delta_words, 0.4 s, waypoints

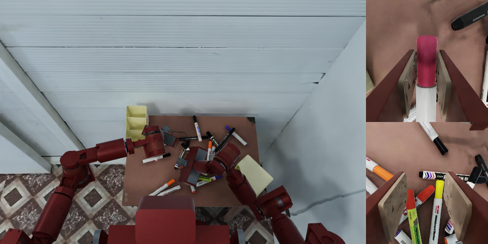R 13 1163 374, -39 87 31, 34 -18 92, 29. L -62 1214 505, 12 96 27, 92 0 -40, 14. Camera 1282, 1 90 44, 100 -1 0

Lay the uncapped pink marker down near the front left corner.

R right 0 tipaway 0 open 1 L left 6 up 1 near 14 tipnear 2 ccw 17 tipleft 1 close 14
